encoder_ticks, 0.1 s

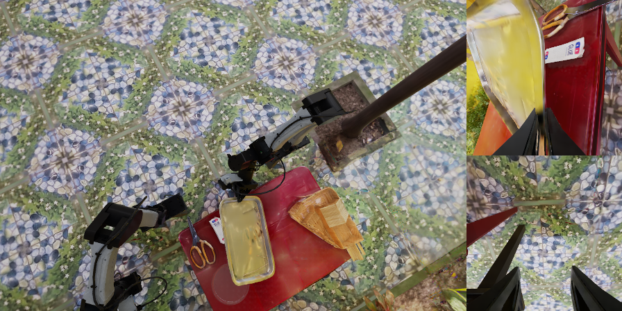R joints -42 88 65 -68 0 -40, 190 -484 116, -1 1 -100, -4 -100 -1, 49. L joints -89 70 26 5 -39 22, 109 6 119, 63 -59 -50, -72 -21 -66, 8. Camera 141 -37 1116, -19 10 -98, 47 88 0
1568,3052,2792,1275,2048,1592,49,1033,2849,2341,2100,1607,2297,8

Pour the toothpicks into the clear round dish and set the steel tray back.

1568,3052,2792,1275,2048,1592,49,1058,2831,2364,2024,1716,2401,0
